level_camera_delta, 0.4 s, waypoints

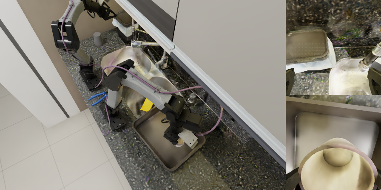R 164 821 318, 20 98 -10, -69 6 -72, 64. L -195 647 1057, 72 52 45, 52 2 -85, 90. Camera 1122, 0 83 56, 100 0 0

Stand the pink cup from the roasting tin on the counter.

R537534340502527503495
